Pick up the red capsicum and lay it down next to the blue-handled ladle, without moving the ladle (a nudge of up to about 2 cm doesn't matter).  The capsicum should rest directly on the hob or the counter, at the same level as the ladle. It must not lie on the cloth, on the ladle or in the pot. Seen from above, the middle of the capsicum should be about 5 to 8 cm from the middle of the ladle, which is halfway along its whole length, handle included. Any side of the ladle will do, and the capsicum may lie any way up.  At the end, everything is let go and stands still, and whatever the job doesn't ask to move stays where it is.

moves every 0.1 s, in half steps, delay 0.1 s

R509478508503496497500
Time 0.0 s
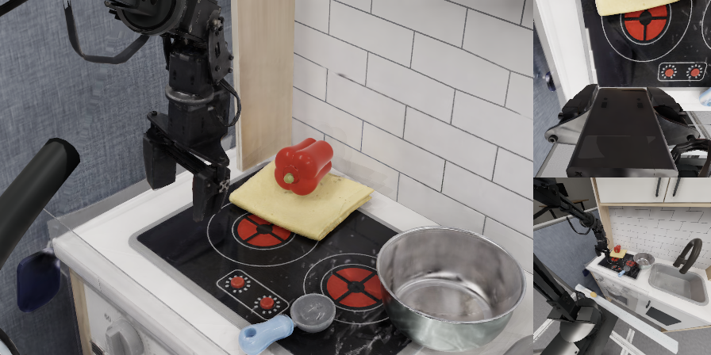C534 R477614406488599500431492572056

R514456519510490491500
R533456532513488488500
R548462542515488487500
R545470539511490488500
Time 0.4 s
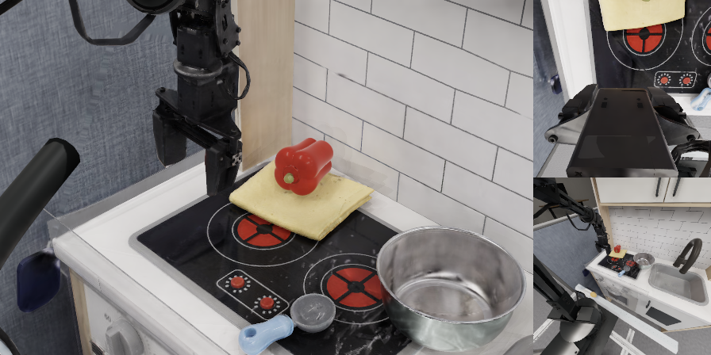C534 R483606412494600506427492568056

R547486538511490488500
R551500543509486489500
R545502539507490489500
R542510535508490491500
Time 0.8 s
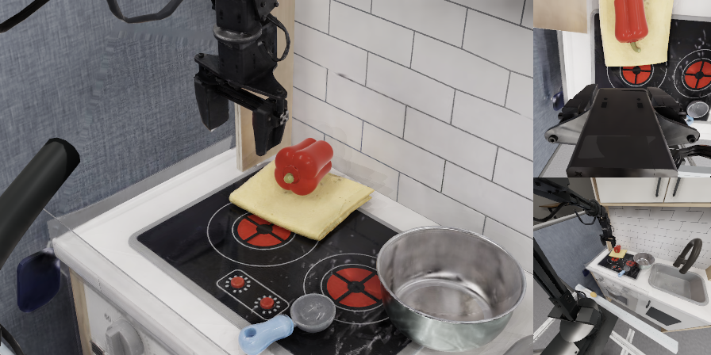C534 R492604419500599510424494564056

R538516535510488491500
R535516533508492491500
R529514527506492492500
R518510520505492494500
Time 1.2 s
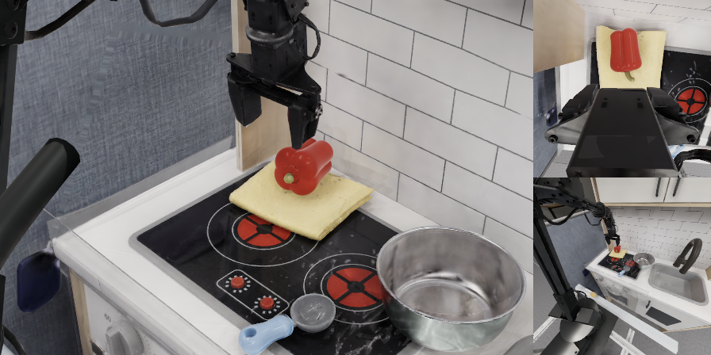C534 R499607425504599514420495560056

R512512513505494494500
R508514514505494494500
R508514512503494497500
R507514510503494497500
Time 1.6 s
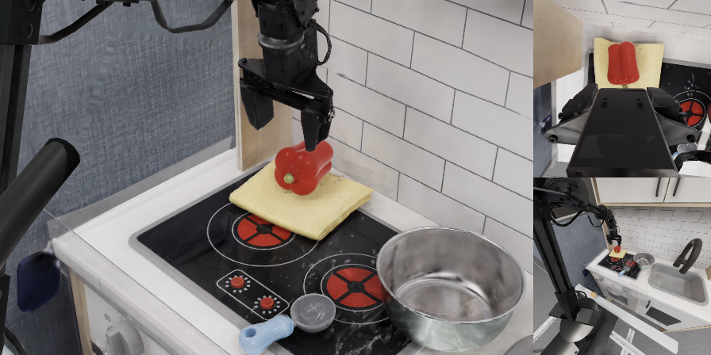C534 R501609426506599515419495559056

R505512511505494496500
R505512511503494497500
R505512511503496497500
R505506509503496497500
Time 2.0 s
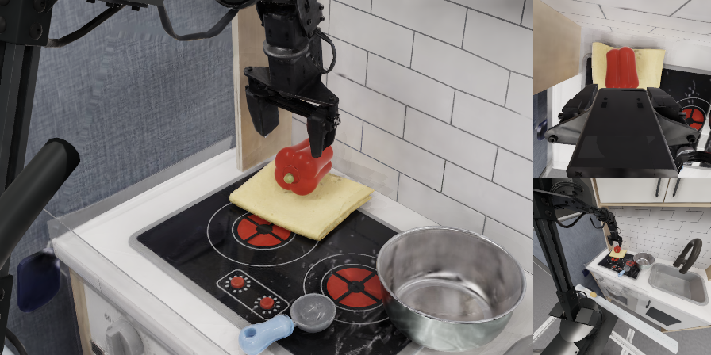C534 R502612427506598516419496558056

R502502506503496497500
R500498506503496497500
R500498506503496497500
R499498504
R500498506503494497500
R499500504501494498500
R500498506
R499498504
R499500504
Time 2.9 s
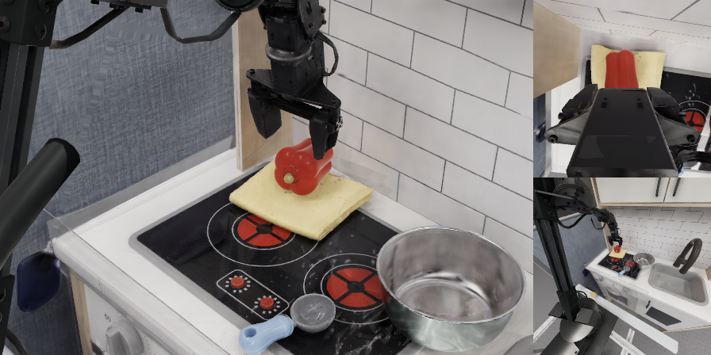C534 R503612428507598517419496558056

R500500506
R499500504
R499500504
R499500504
R499500504
R499500504
R499500504
hold
R499500504
R499500504
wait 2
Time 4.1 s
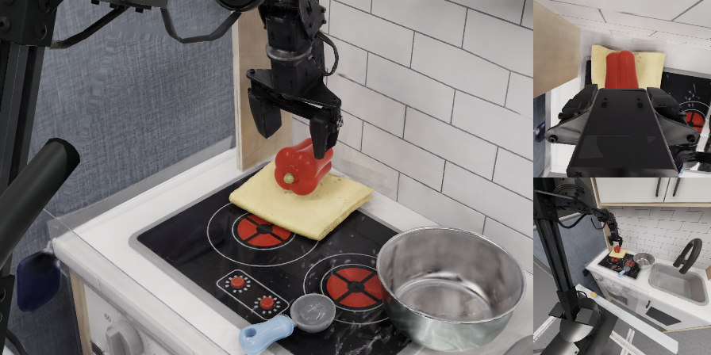C534 R503612428507598517418496558056

R502510508
R505522511
R504530507
R502530506
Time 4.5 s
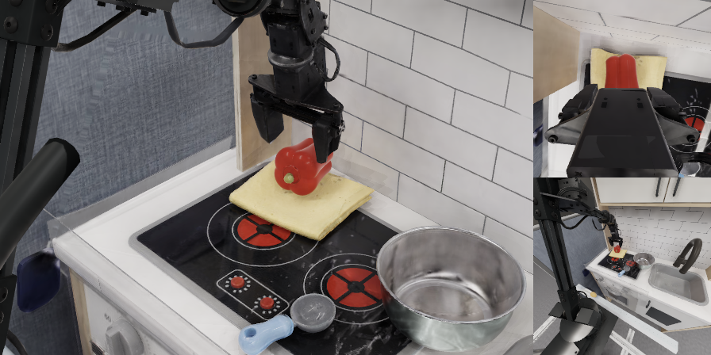C534 R504615429507598517418496557056

R502524506
R501520504
R499518502
R501514502
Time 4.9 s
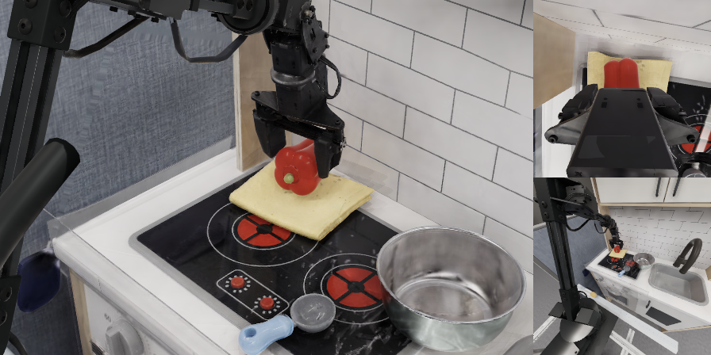C534 R504619430507598517418496557056

R501516504
R501516504
R501512502
R501504502502500499460
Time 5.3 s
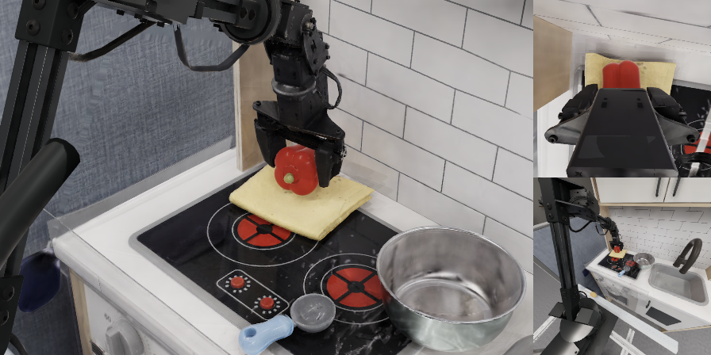C534 R504622430507598517418496557056

R501502502502500499460
R498500501500500500460
R498500501500500500460
R500500500500500500460
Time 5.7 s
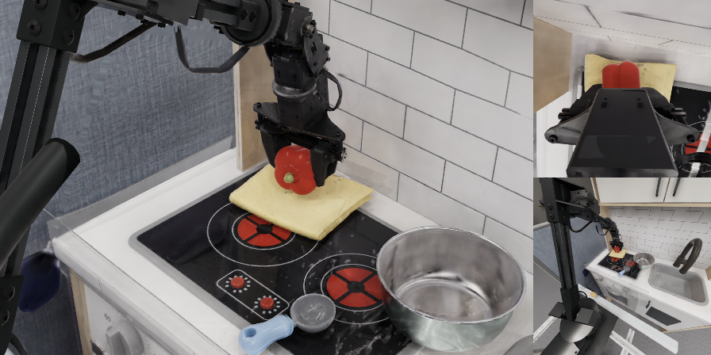C534 R504622430508598518418496557044

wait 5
R493482483
R488462468
R481462449
R480462439
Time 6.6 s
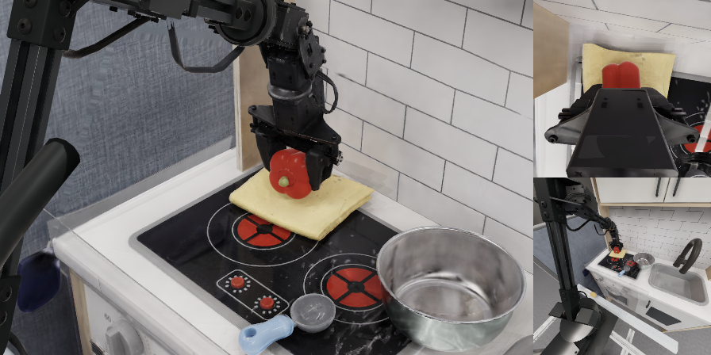C534 R502620425507599516418496557044

R480468441
R483474443
R479480437
R480486439
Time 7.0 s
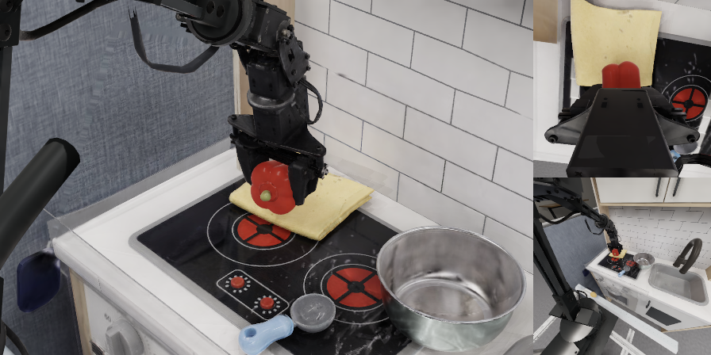C534 R498617412507599515418497557044

R481490445
R485494450
R485496457
R490496466
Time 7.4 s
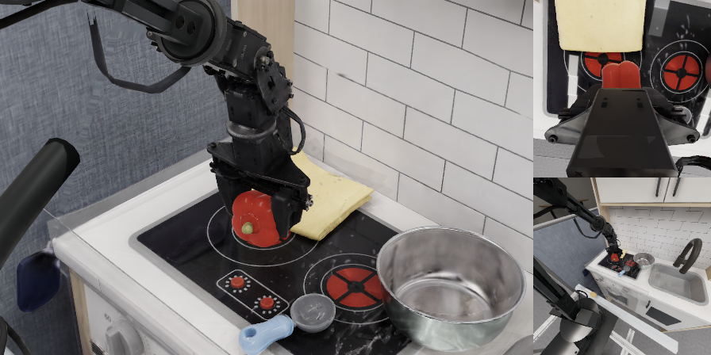C534 R495617401507599515417498556044

R493496475
R493500483
R493502485
R494502487
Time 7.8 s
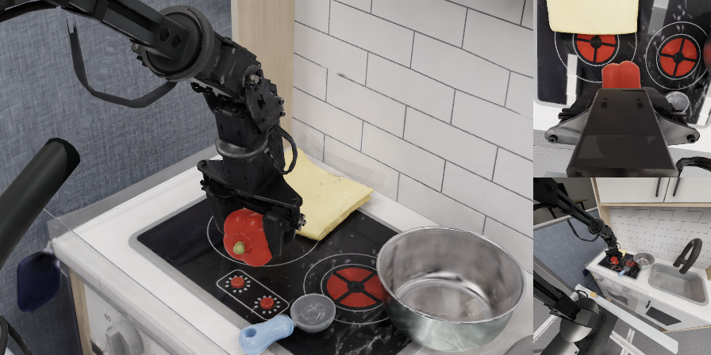C534 R493618397508599515417498556044

R495504489
R495502489
R495502489
R495502489
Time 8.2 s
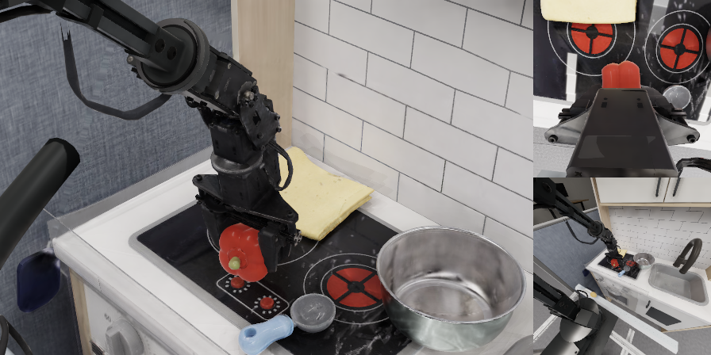C534 R493620394508599515417498556044

R496500495
R498496499
R498494501
R499494502
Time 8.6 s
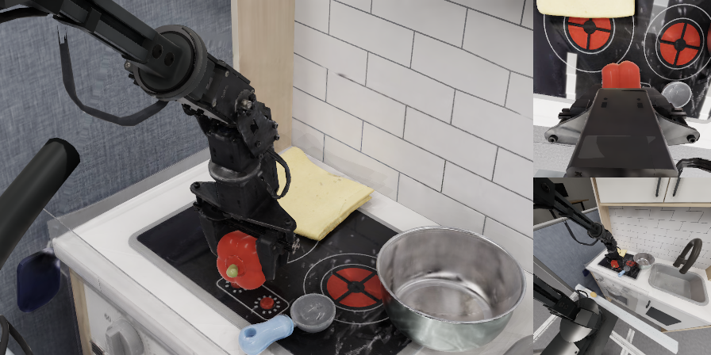C534 R492620394508599515417498556044

R498496501
R498494501
R498494501
R499494502
R498496501
R498496501
R498494501
R499494502
R498496501
R498494501
R498494501
R498496501
R498496501
R499494502
R498496501
R498494501
R498494501
R498496501
R498496501
R498496501
R499494502
R496500501
R496506499
R495510497
R493510498
R493510498
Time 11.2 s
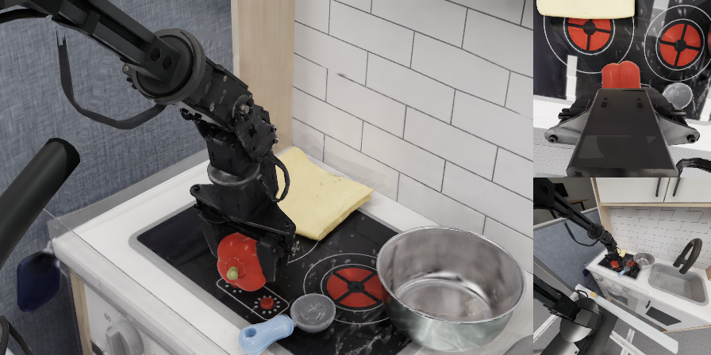C534 R493621394509598517417498556044

R494512500
R493514498
R493518498
R495518497
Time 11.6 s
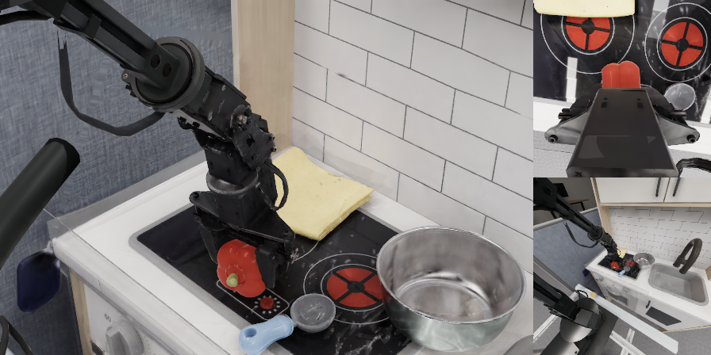C534 R492623394509598518417498556044

R495512497
R493504498
R494502500
R494504500
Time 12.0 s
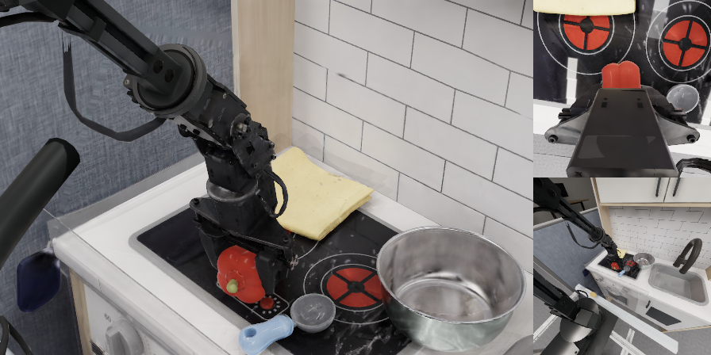C534 R492624394509598518417498556044

R494504500
R496502499
R496502499
R495504497
R495504497
R496502499
R494502500
R493504498
R496504499
R496504499
R496502499
R493504498
R493504498
R496502499
R496504499
R495504497
R493502498
R494502500
R494504500
R495504497
R496502499
R494504500
R496504499501500502514
R496502499501500502513
R496502499501500502510
R496502499
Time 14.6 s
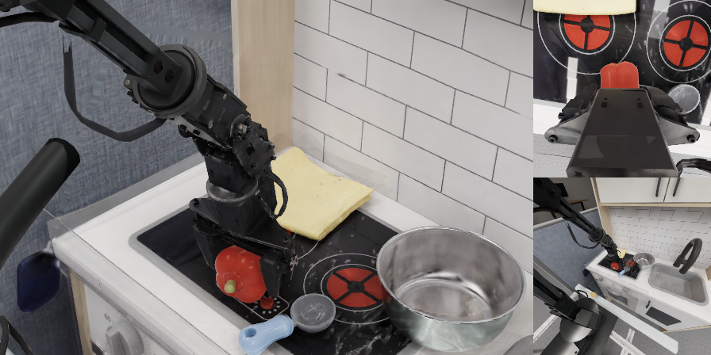C534 R492624394509598518417497556055

R496502499
R496502499
R496502499
R493488496
R492472494
R491448492
R489432491
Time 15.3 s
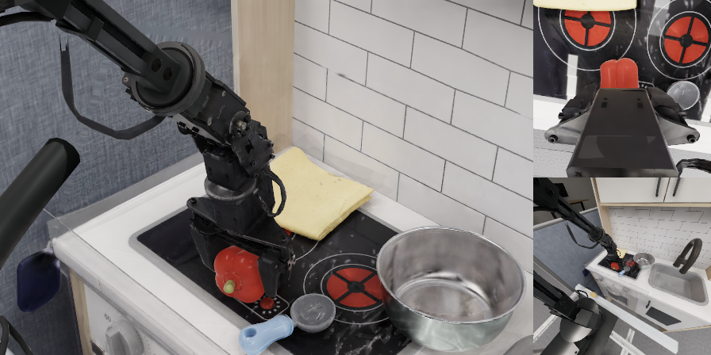C534 R491621392507599515417497556055

R483426486
R480426481505500496500
R486452489505500496500
R493480498
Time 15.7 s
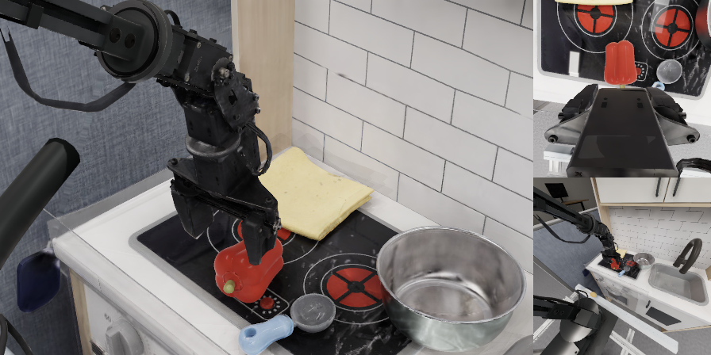C534 R489609389508598517417497556055

R496496499
R496494501
R496494501
R496494501
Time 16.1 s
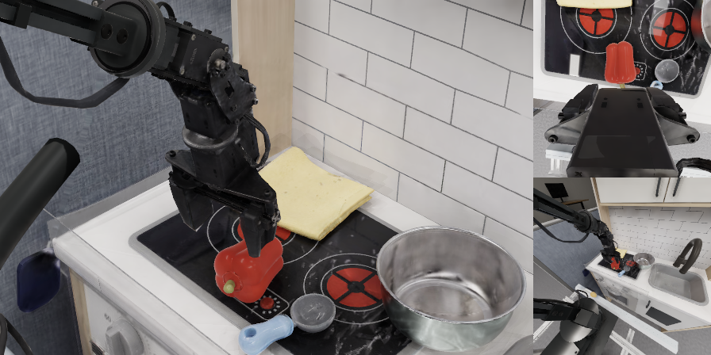C534 R489609389508598517418497557055

R496496499
R496496501
R496496499
R498496501
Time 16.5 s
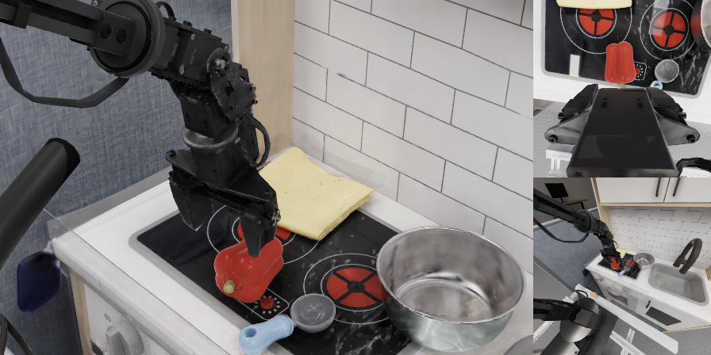C534 R489609389508598517418497557055

R498496501
R496498501
R496498501
R498496501
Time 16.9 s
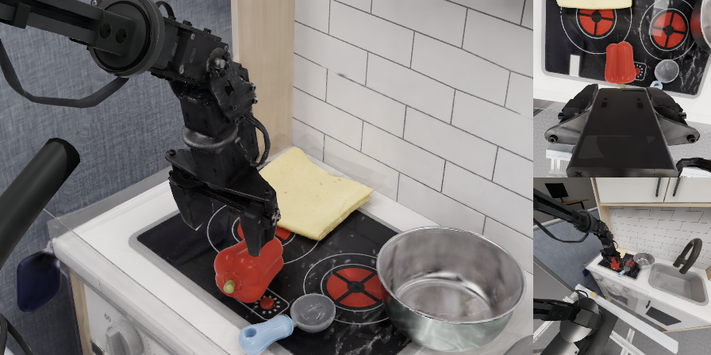C534 R489609389508598518418497557055

R498498501
R496498501
R496496501
R498496499
R498498501
R496498501
R496496501
R498498501
R496498499
R496498499
R498496501
R499496502
R498496501
R496498499
R498498501
R498496501
R498498501
R496498501
R496496501
R498496501
R498498501
done
